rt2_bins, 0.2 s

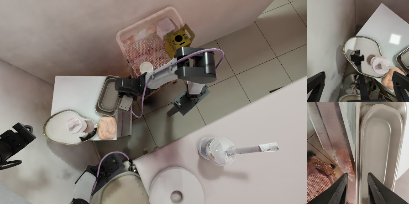R 236 -11 150, 32 47 -82, 68 49 55, 27. L 272 349 422, 45 -3 -89, -3 -100 1, 90. Camera 2 -3 969, 12 -14 -98, -65 -76 3

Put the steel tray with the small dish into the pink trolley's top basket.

0 129 129 124 128 129 128 181 128 128 128 128 128 128 0
